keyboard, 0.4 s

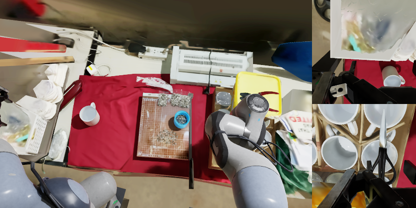R 320 1044 281, 0 100 0, -100 0 4, 56. L -561 863 299, 0 100 -1, 0 1 100, 88. Camera 1212, 0 93 37, 100 0 0

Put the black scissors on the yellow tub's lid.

-
